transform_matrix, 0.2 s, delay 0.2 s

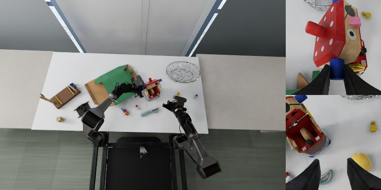R 252 -218 221, 64 13 -76, -9 -97 -24, 37. L 378 -19 182, 35 -64 -69, -88 -47 -1, 20. Camera 0 0 1108, 32 -2 -95, 3 -100 3
right matrix: 0.762 -0.094 0.641 0.252 -0.224 -0.966 0.125 -0.218 0.607 -0.239 -0.757 0.221; gripper: 0.037
left matrix: 0.323 -0.881 0.346 0.378 -0.610 -0.473 -0.635 -0.019 0.723 -0.006 -0.690 0.182; gripper: 0.020

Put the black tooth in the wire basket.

right matrix: 0.854 -0.200 0.480 0.291 -0.252 -0.967 0.046 -0.175 0.455 -0.160 -0.876 0.202; gripper: 0.036
left matrix: 0.339 -0.867 0.367 0.405 -0.601 -0.499 -0.625 0.000 0.724 -0.009 -0.689 0.177; gripper: 0.000
